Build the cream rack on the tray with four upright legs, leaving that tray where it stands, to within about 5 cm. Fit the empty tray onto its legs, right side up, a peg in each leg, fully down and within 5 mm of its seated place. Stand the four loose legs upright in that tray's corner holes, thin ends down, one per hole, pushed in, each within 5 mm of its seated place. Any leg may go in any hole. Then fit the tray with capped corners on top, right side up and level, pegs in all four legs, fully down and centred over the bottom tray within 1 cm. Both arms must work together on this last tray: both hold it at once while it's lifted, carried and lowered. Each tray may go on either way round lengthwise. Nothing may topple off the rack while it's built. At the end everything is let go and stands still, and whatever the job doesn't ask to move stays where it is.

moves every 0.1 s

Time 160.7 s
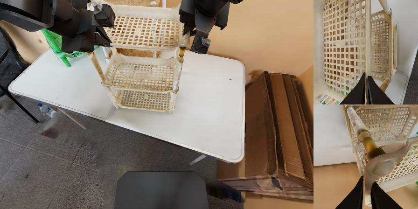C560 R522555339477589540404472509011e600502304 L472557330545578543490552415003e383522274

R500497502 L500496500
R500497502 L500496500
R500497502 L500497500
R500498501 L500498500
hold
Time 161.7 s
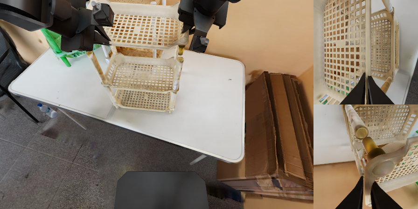C560 R521555340476588542405471508011e600501304 L472557331545578544490554416003e383522273

R503509498501499501490e504489495 L502508497500501501498
R504504498 L502505497
R504502498 L502503498
R504501498 L502502498
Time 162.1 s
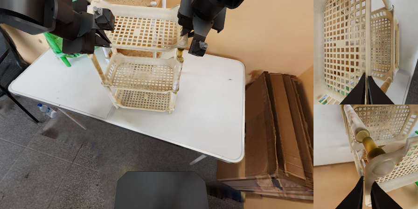C560 R521556340475587542405470507011e600498304 L472558331545578545490554416003e383523273

R505501498 L503502498
R505501498 L502501498
R505501498 L502501498
R503501498 L501502498
R503501499 L501502499
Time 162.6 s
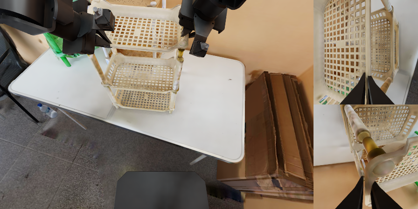C560 R521556340475587542405469507011e601498303 L472558331545577545490554417003e383523273

R502501499
R502501499
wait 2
R501503500 L499503500
R501506500 L499506501
R501506500 L499505501
R500504500e498495500 L499504500
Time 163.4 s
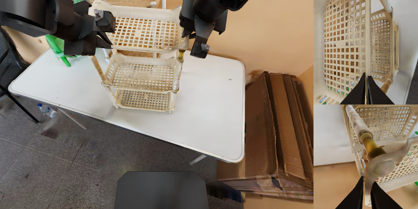C560 R522557339475587542405469507011e601498303 L472558330546577544490554417003e383524273

R500503501e498495500 L499503500
R501501501 L500502500
R500499502
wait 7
R500501500 L499501501
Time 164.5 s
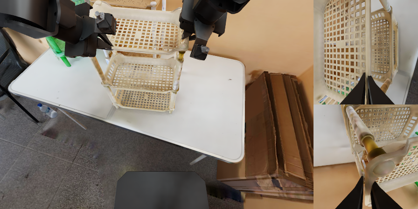C560 R522558339475587542405470507011e601497303 L472559330545577544489554416003e383524273

R500502500 L499502501
R500503499 L500503500
R499504499e497491499 L500504499
R499504499e497491499 L500503499
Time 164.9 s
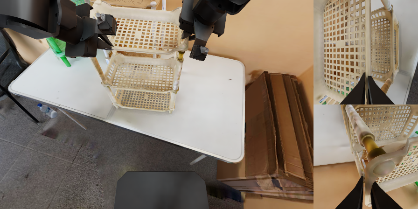C560 R522558340475587543405470506011e601496303 L472560331545577545489555417003e383524273

R501503498 L501502498
R500502499 L501502498
R499504498 L501502499
R499504498
R499502499
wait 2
R499498500499501499490 L500499499500500498498
R499495499499501498490 L500498499500500497498
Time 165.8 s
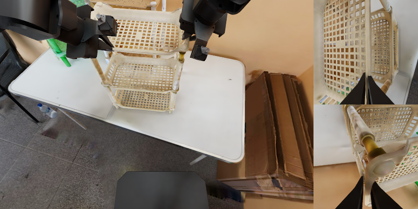C560 R522558339476587542405470507011e600495302 L473560330546577544489554417003e383524273

R499492500500500497490 L498498500500500497498
R497489502501500497490e490479499 L497495502500500497498
R498491502e492481498 L497496502
R499493503 L498496502
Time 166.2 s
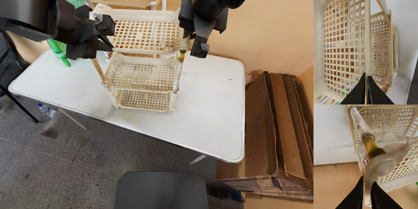C560 R522557338480589541404475508011e598490302 L473560330549576543490554416003e383525272

R498497502 L498497501
R498500502 L498498501
R498501502501500502490 L498498501501499501498
R499501502 L499499501
Re501495498
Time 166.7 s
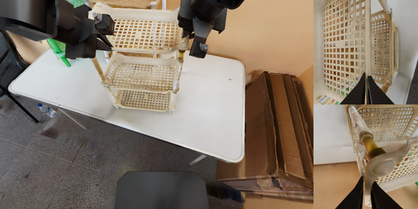C560 R522557339479588542404474507011e598490302 L472560330548576544491554416003e383525272

Re500494498
R502499500
R501498500
R501498500
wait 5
